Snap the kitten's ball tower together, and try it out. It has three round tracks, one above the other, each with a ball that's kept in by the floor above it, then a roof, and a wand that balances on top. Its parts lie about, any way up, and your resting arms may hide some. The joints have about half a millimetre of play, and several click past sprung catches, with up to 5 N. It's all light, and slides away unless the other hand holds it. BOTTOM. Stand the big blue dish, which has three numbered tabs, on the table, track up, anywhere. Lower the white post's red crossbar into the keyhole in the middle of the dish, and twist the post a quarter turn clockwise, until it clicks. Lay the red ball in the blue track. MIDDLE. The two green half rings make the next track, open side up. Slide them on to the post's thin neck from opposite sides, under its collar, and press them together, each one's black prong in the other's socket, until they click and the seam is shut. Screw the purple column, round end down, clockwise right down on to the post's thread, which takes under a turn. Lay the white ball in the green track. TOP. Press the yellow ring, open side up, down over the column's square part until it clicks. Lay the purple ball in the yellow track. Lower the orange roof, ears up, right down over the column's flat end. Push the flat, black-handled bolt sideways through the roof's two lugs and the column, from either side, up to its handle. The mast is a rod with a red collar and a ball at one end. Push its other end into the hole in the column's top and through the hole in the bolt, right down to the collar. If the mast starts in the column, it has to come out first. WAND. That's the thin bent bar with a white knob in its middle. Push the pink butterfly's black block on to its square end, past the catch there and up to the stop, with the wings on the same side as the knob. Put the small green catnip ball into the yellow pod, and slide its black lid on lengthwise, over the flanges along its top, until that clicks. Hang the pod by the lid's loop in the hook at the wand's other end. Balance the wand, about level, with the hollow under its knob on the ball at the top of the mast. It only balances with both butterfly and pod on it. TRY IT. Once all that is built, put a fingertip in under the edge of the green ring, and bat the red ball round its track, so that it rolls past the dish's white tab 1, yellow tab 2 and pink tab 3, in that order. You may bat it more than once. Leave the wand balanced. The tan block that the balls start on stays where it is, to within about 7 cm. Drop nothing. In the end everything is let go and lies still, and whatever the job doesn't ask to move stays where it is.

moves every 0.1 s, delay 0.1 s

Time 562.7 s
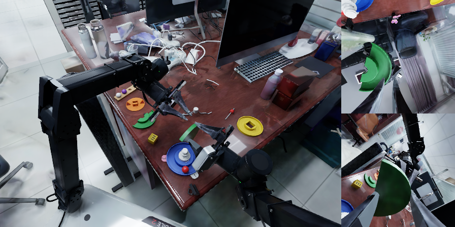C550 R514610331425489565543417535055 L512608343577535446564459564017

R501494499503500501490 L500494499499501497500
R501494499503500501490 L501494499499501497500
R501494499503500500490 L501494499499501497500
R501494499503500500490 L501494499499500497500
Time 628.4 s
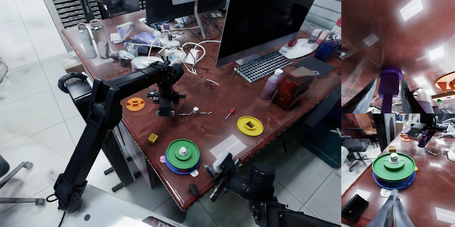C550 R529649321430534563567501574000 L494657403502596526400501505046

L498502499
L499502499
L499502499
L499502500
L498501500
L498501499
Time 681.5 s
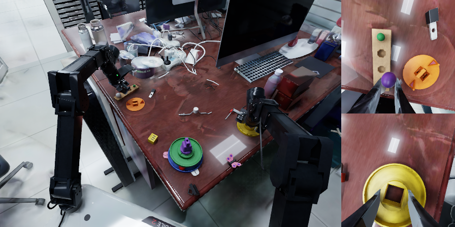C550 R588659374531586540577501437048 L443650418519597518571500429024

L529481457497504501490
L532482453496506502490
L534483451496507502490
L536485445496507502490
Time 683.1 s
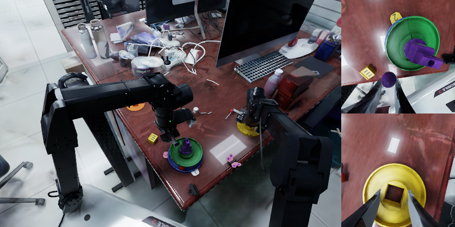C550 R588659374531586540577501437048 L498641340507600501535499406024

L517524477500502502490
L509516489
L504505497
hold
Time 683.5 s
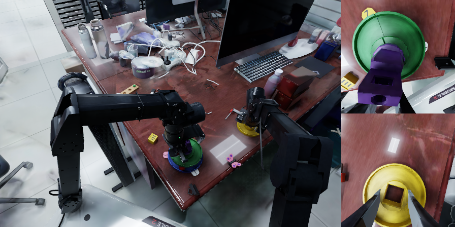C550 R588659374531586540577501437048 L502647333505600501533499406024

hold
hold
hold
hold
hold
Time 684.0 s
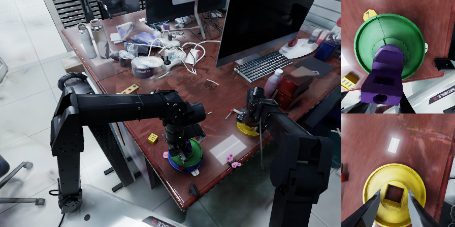C550 R588659374531586540577501437048 L502647334505600501534500406024

hold
hold
hold
hold
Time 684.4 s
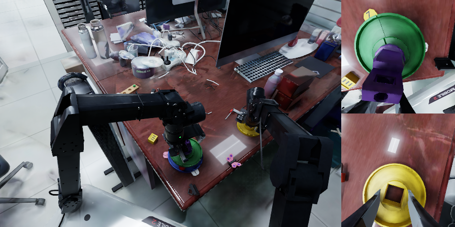C550 R588659374531586540577501437048 L502647334505600501534500406024

L500505500
L501510500
L501514500
L502514500
L503512501
L505506502
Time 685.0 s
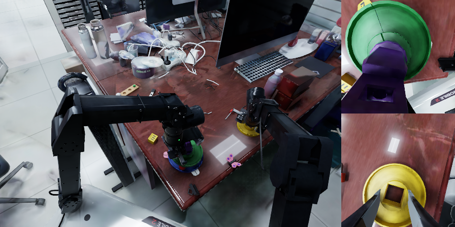C550 R588659374531586540577501437048 L501651333503600500534499406024

L505503502501500498514
L505503502501500498508
L505502502501500498506
L501502500
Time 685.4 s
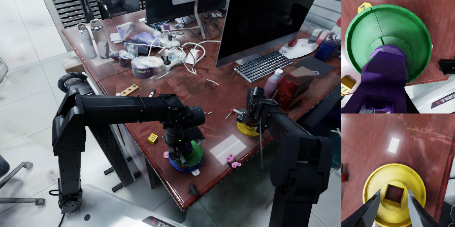C550 R588659374531586540577501437048 L502651334504600501534500406032

hold
hold
L500497499
L500493499
R496484498 L499485499
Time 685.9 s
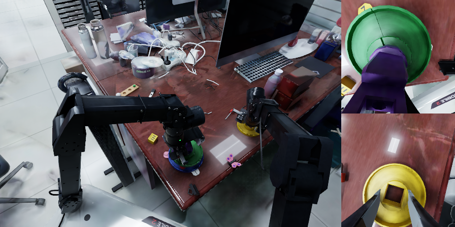C550 R588659374531586540577501437048 L502650334504600501534500406032

R491469496 L499480499
R481460490500498500490 L494471500
R474455487501497500490 L490463502
R466459482500491500490 L479458509502498497500
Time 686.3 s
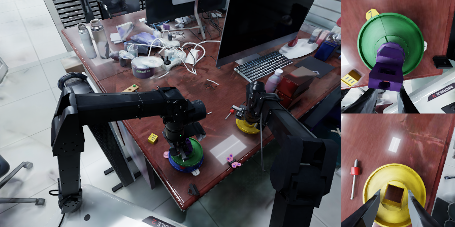C550 R582648371529587541580501440048 L502641334505600501534500406032

R460463477499487500490 L469459514503496494500
R452466473498481500490 L457463522505493490500
R446468471498477500490 L452470526507491487500
R441472469498474500490 L453476527509490485500
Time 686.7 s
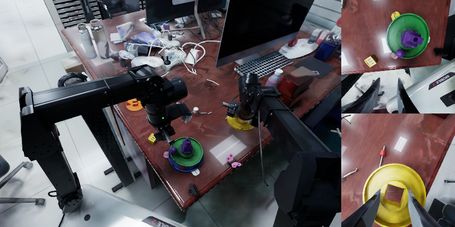C550 R565634363519587545591502458048 L486626342515598509544501410032

R439475468499473500490 L458480527511490485500
R439480468499471500490 L466485523513491486500
R440484468499471499490 L472487521514491486500
R443488469500471499490 L487492513509495491500
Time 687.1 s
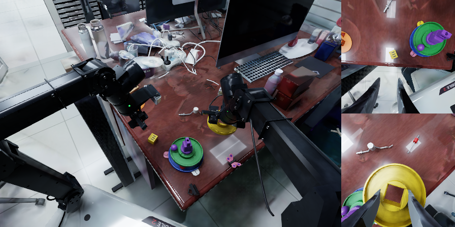C550 R541626352502587548600502493048 L470620351529592527558506419032

R445492470500472499490 L499495507504499495500
R451496474501473500490 L504500502
R454500476501474500490 L504500501
R462509481501476500490 L503500500
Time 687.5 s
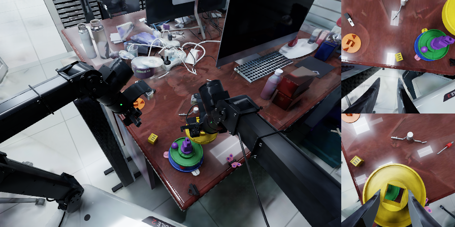C550 R522625342486588546596501527048 L469619353531590530560506420032

R467516484502478501490 L503499501
R482511491502487501490 L503499501
R492501498502494501490 L503499501
R498495502 L503499501
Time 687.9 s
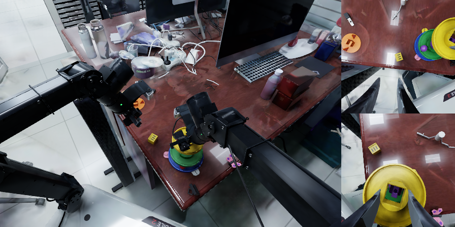C550 R513630338477588543589502545048 L469619353531590530560506420032

R499496501 L503499500
R499496500 L503499500
R499496500 L503499501
R499497500 L503499501
R499497500 L503499501
R499496500 L503499500
R499497500 L503499501
R499497500 L502500501
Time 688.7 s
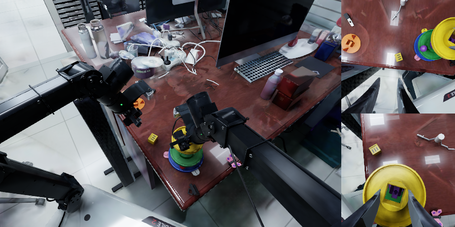C550 R513630338477587543589502545048 L469619353531590530560506420032

R499497500 L502500500
R499497500 L502500500
R499497500 L502500500
R500497500 L502499500
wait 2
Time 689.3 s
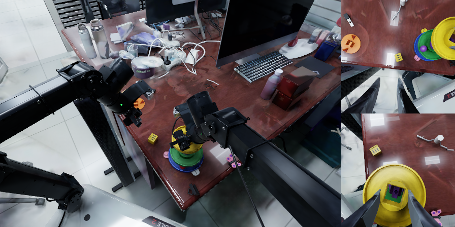C550 R513629338476587543589502545048 L469619353531590530560506420032

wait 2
R501502500
R502504501501499500490
R501506501
R500508501
R500507500
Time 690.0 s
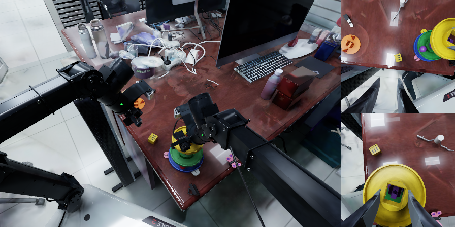C550 R514631338476586544589501546048 L469619353532590530560506420032

R500507500
R500507500
R500506501
R500507500
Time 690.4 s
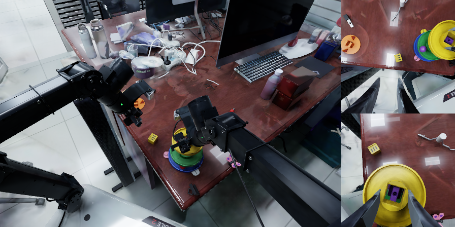C550 R514633338476587544589501546048 L470619353532590530559506420032

R500508501
R500508500
R500508500
R500510500
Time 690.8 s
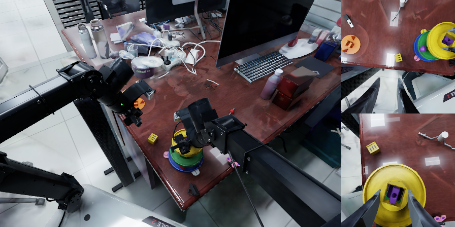C550 R514635338476586544589501546048 L470619353532590530559506420032

R500509500
R500508501
R500510501
R500510500
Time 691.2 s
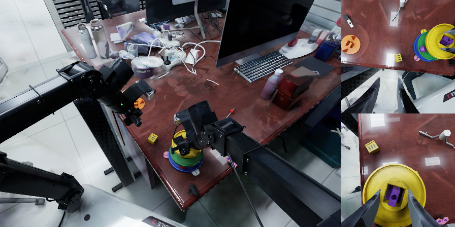C550 R514637338476586545589501546048 L470619353532590530559506420032

R500510500
R500510500
R500510500
R500512499
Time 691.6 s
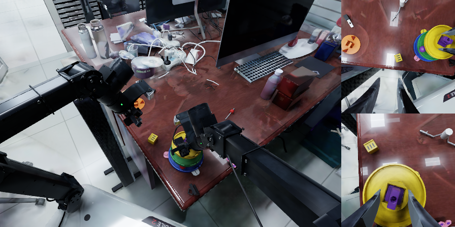C550 R514639338475586545589501546048 L470619353532590530559506420032

R500512500
R500511500
R500511500
R500512500
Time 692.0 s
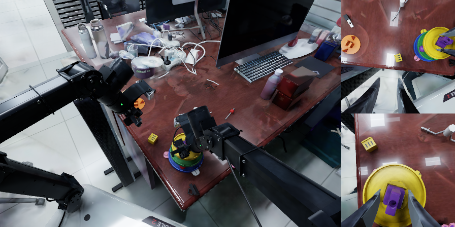C550 R514642338475586545589501546048 L470619353532590530559506420032

R500511500
R500508500
R500506500
R500506500
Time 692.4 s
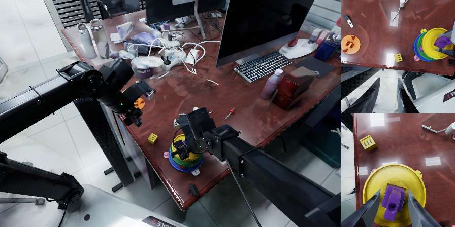C550 R514643338475586545589501546048 L470619353532590530559506420032

R500506499
R500506499
R501506499
R501506499
R501506499
R501506499 L502502500492494494500
R501506499 L504503499483487489500
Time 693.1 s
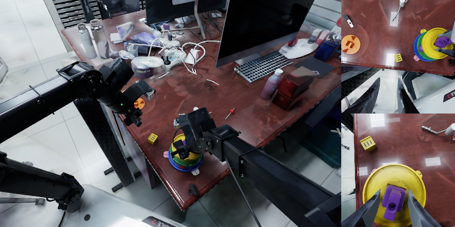C550 R513643339475586545589501546048 L470619352534590529560503420032

R501506499 L508504498476481486500
R501505499 L511505495472479485500
R501505498 L515506495467477485467
R501505499 L517507495464475485467
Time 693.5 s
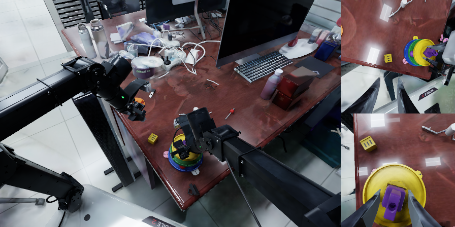C550 R513643339475586545589501546048 L474621353545589510575468442019

R501505499 L520508493459473487481
R501505499 L522507493455471488500
R501505499 L524507492451471491500
R501505498 L525507492449471493500
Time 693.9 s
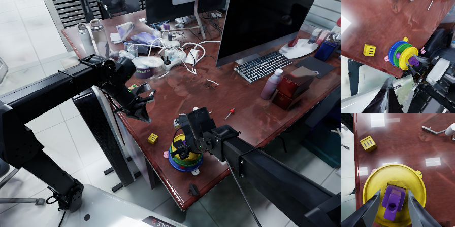C550 R513643339475586545589501546048 L482625352559579483579439496000

R501505499 L527506491448473497500
R501505499 L528505491448475499500
R501505498 L528504490449478501500
R501505498 L528503489451481502500
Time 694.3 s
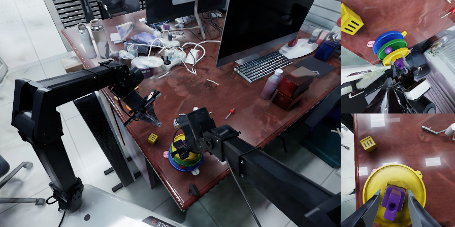C550 R513643339475586545589501546048 L491629349570559460570455556000

R501505499 L529502488455484502500
R501505499 L530501487458486503500
R501505499 L531501484469491503500
R501505498 L532500482479494502500
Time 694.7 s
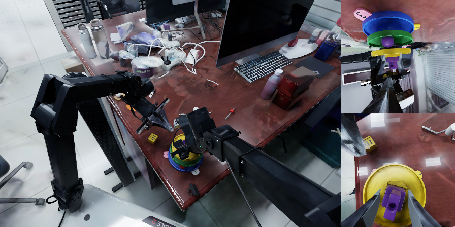C550 R513643339475586545589501546048 L502631344576540448559490580000

R501505498 L521498488488497501500
R501505499 L508496496493498500500
R501505499 L500496500496499500500
R501505498 L499497499
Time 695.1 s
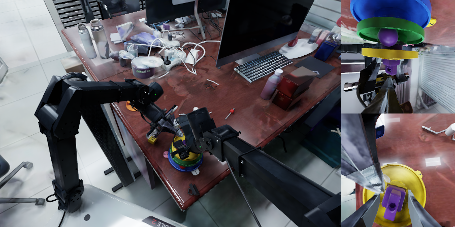C550 R513643339475586545589501546048 L508631342577536447558497581000

R501505498 L499497498
R501505499 L499497498
R501505499 L499497499
R501505498 L499497499
R501505498 L500498498
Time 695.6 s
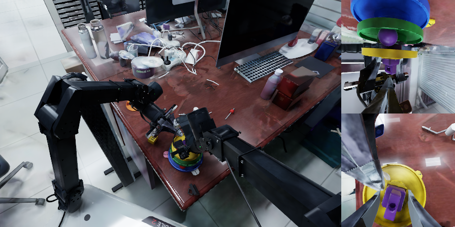C550 R513643339475586545589501546048 L508631342577536447558498582000

R501505499 L500498499
R501505499 L500498499
R501505498 L499498499
R501505498 L499498499
R501505499 L500498499
R501505499 L500498499
R501505498 L499498499
R501505498 L499498499
R501505499 L500498499
R501505499 L500498499
R501505498 L499498499
R501505498 L499498499
R501505499 L500498499
R501505499 L500498499
R501505498 L500498499
R501505498 L499498499
R501505499 L504497496
R501505499 L509496493
R501505498 L508496493
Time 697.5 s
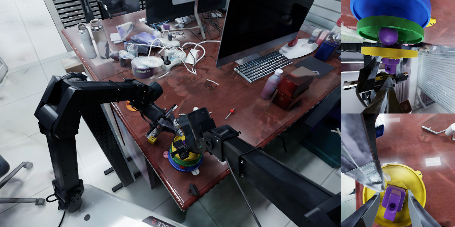C550 R513643339475586545589501546048 L509630341577535447558498582000

R501505498 L503498496
R501505499
R501505498
R501505498
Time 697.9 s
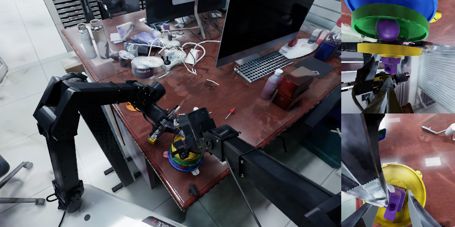C550 R513643339475586545589501546048 L510630340577535446558499582000

R501505499
R501505499
R501505498
R500502499 L503500499
R500499500 L505500498499499500500
L508501496
L509501494
L507502496
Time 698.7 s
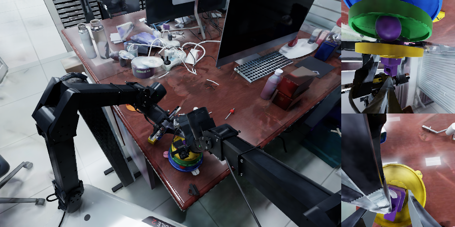C550 R513643339475586545589501546048 L512630338577534447557500582000

L505503498
L503507499501500502500
L502509499
L501512500502500503500
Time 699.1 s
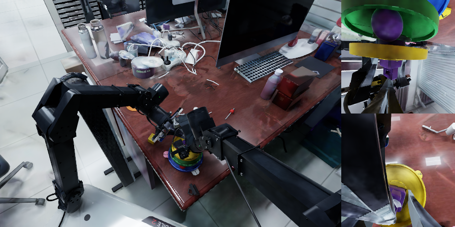C550 R513643339475586544589501546048 L513631337577534446557500582000

L501511501502500503500
L501512501502500503500
L501515501503500504500
L501518502504499505500
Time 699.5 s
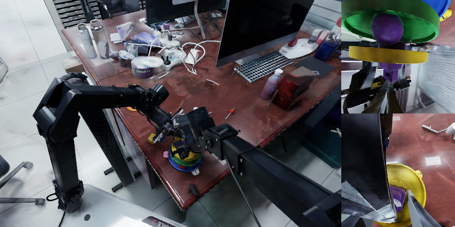C550 R513643339476586544589501546048 L513631337577534446558499582000

L500518502503499506500
L500517502503499506500
L499517502503499507500
L499517502503498507500
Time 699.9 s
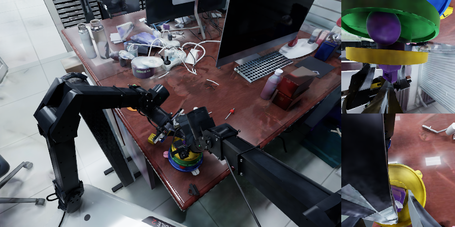C550 R513643339476586544589501546048 L514631337577533446558498581000

L499517502503498507500
L499517502503498507500
L499517502503498507500
L499517502503498507500
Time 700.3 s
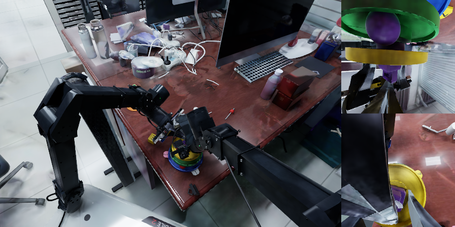C550 R513643339476586544589501546048 L514631337577533446558498581000

L499517502503498507500
R500497500 L499517502502499507500
R500494500 L499517502502499507500
R500494500 L499517502502498508500
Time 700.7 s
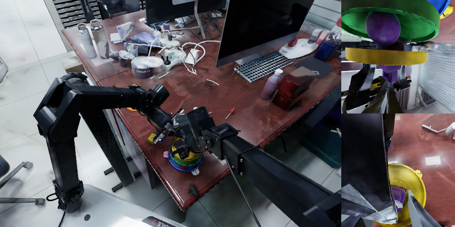C550 R514643339476587544589501546048 L514631337577533446558498581000

R499492500 L499517502503498507500
R499490501 L498517503503498507500
R499490502 L498517504503498507500
R498489502 L498517504503498508500
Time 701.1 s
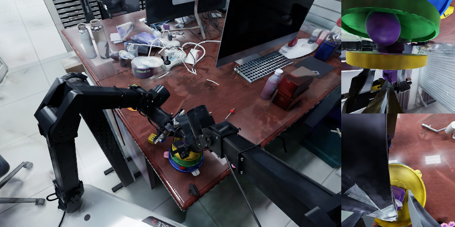C550 R514642338477588542589501546048 L514631337577533445559498581000

R498488502 L498517504503498508500
R499489502 L498517504503498507500
R499488502 L498517504503498507500
R499486502 L498517504503498507500
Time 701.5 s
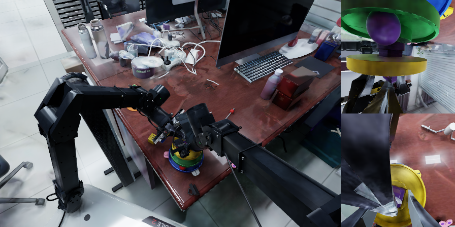C550 R514640338477588542589501546048 L514631337577533445559498581000

R499487502 L498517504503498507500
R499490502 L498517504503498507500
R498493502 L498517504503498507500
R498494502 L498516504503498507500
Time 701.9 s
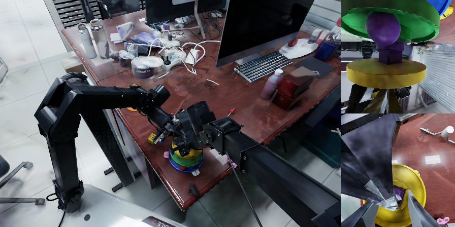C550 R514638338477587543589501546048 L514631337577533445559498581000

R499495502 L498516504503498507500
R499495502 L498516504503498507500
R499495502 L498516504503497507500
R499495502 L498516504503497507500
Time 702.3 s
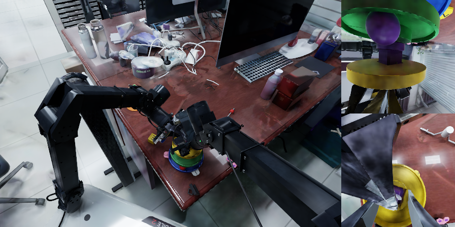C550 R514638338477587543589501546048 L514631337577533445559498581000

R499495502 L498517504503498507500
R499496502 L498517504503498507500
R499497502 L498516504502498507500
R499498502 L498516504502497507500
